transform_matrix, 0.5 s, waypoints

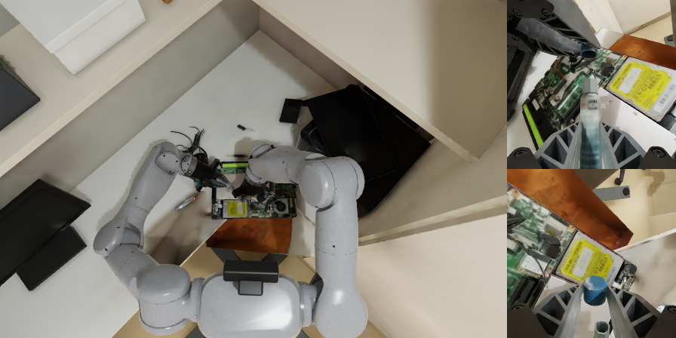R 316 40 107, -30 31 -90, -49 76 42, 19. L 378 105 90, -17 -79 -59, -65 54 -53, 14. Camera 67 0 1232, 31 1 -95, 4 -100 1
right matrix: -0.818 -0.492 -0.298 0.316 -0.570 0.763 0.305 0.040 0.077 0.420 -0.904 0.107; gripper: 0.019
left matrix: -0.739 -0.651 -0.173 0.378 -0.293 0.541 -0.788 0.105 0.607 -0.532 -0.590 0.090; gripper: 0.014

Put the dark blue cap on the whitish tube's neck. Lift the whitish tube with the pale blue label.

right matrix: -0.807 -0.504 -0.308 0.326 -0.586 0.751 0.306 0.053 0.077 0.427 -0.901 0.106; gripper: 0.000
left matrix: -0.749 -0.638 -0.180 0.376 -0.287 0.557 -0.780 0.107 0.598 -0.532 -0.600 0.088; gripper: 0.000
